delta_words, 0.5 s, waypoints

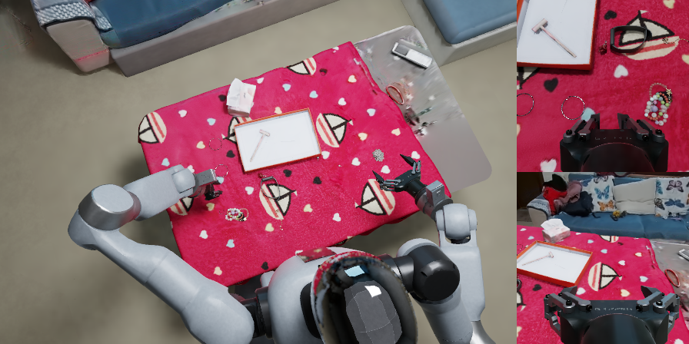R 403 1241 318, -39 58 71, 86 -3 50, 102. L -142 1423 270, 34 93 13, 30 3 -95, 29. Camera 1479, 0 97 23, 100 0 0

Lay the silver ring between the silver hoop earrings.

L left 5 down 20 near 78 tipnear 1 cw 14 tipright 1 open 1
